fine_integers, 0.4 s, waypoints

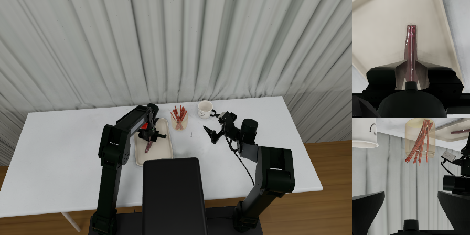R 415 -183 169, 68 70 -22, -72 70 1, 84. L 411 112 17, -1 1 -100, 32 95 0, 15. Camera -109 -3 1011, 55 -2 -83, -5 -100 -1
41464,-18305,16898,-7042,16869,5824,8356,41137,11163,1729,-5110,-30849,-53,1505

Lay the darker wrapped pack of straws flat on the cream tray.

41447,-18298,16882,-7052,16867,5825,8380,41212,11160,1496,-5113,-30889,-60,3879
